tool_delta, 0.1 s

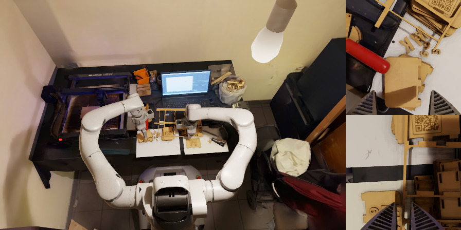R 113 1355 647, 0 100 0, -1 0 100, 20. L -208 1319 657, 0 100 -1, 53 -1 -85, 79. Camera 1399, 0 86 52, 100 0 0

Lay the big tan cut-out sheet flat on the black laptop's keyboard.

R501501504500500500502 L500500500500500500502
